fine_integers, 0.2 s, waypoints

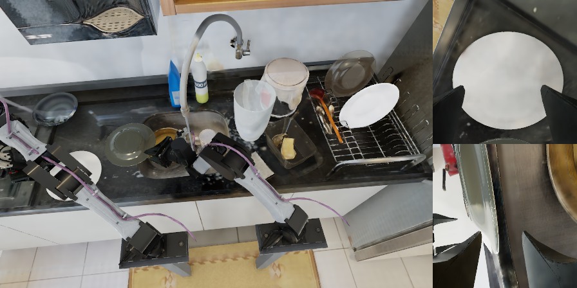R 374 270 174, 54 80 -25, -13 -22 -97, 46. L 274 622 292, -24 37 -90, 86 51 -2, 87. Camera -164 17 1087, 52 -2 -85, -9 -100 -3
37386,26970,17362,-17722,5302,-4309,4610,27441,62228,29172,-13543,-23625,-2888,8686

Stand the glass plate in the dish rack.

38180,27459,18160,-17512,5438,-4262,2821,26144,63810,27609,-11460,-24712,-2411,8700
